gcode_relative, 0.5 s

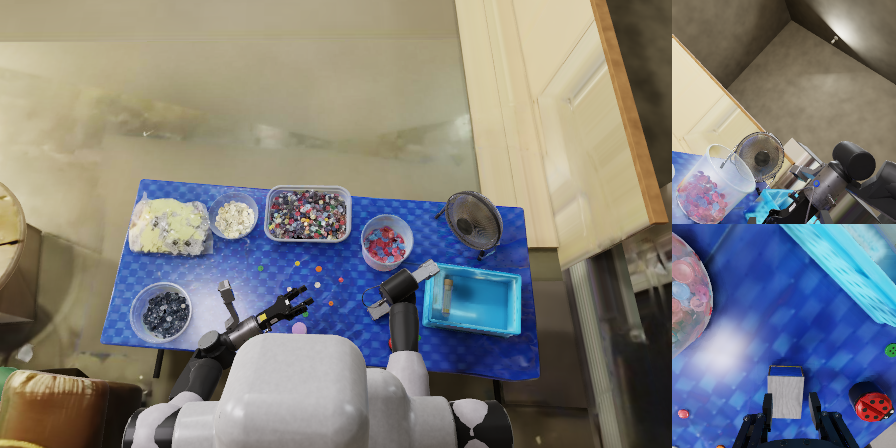R 302 -195 75, 2 0 -100, -85 -53 -2, 34. L 296 44 229, 50 -86 8, -64 -30 70, 62. Camera 58 -22 1419, 34 -2 -94, -2 -100 1

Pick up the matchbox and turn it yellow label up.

T1 G91 G1 X-2.2 Y6.7 Z-8.4 A0.0 B1.1 C-2.1 S33.7
T2 G91 G1 X0.0 Y0.0 Z0.0 A0.0 B0.0 C0.0 S62.4
